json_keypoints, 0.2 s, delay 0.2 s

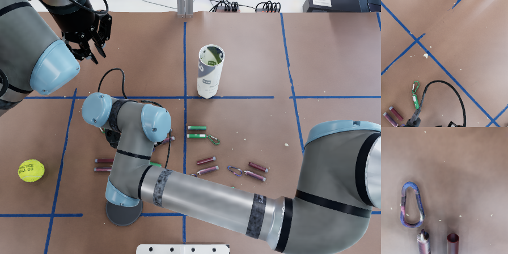R 467 61 17, 14 -41 -90, 95 32 0, 12. L 560 196 301, -1 0 -100, 72 -69 0, 22. Camera 186 -20 795, 35 -1 -94, -2 -100 1
{"right": {"points": [449.5, 109.9, 125.5, 451.7, 56.1, 17.1, 481.6, 66.3, 17.3]}, "left": {"points": [560.5, 196.2, 420.8, 574.8, 181.1, 300.7, 544.5, 210.3, 300.8]}}

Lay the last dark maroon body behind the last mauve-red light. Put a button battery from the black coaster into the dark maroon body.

{"right": {"points": [449.6, 109.4, 123.9, 444.3, 53.2, 15.5, 488.5, 68.2, 15.6]}, "left": {"points": [560.5, 196.0, 420.6, 575.0, 180.7, 300.6, 544.3, 210.4, 300.7]}}
